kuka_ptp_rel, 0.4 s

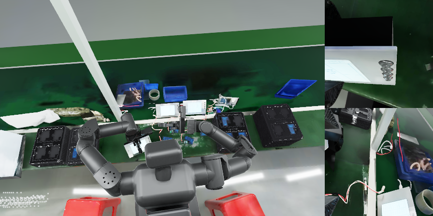R joints -22 -54 34 -127 -122 33 -40, 399 -34 211, 39 66 -64, 21 -74 -64, 108. L joints -84 40 -109 -110 75 71 -7, 302 162 34, -17 -5 -98, -94 -29 18, 92. Camera -118 0 1409, 48 -3 -88, -10 -100 -2

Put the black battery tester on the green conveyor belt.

R: GRIP(107.6)
L: PTP_REL {A1 -3.80, A2 -4.15, A3 -3.09, A4 3.55, A5 -8.39, A6 -2.22, A7 -9.59}
L: GRIP(50.7)
